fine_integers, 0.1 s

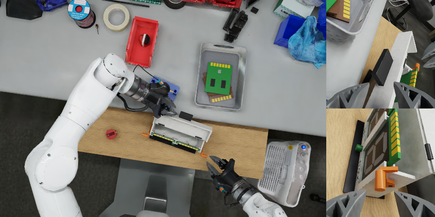R 294 -188 15, 46 60 -65, 87 -16 47, 27. L 468 -11 94, -24 -76 -61, -80 -20 56, 25. Camera 419 25 1004, 6 1 -100, 15 -99 0
29409,-18844,1513,-19480,-19694,-12566,2691,46827,-1145,9397,19144,-11591,2623,2512

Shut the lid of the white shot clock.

29411,-18859,1515,-19484,-19693,-12567,2780,46370,-2813,8225,19150,-11577,2620,2590
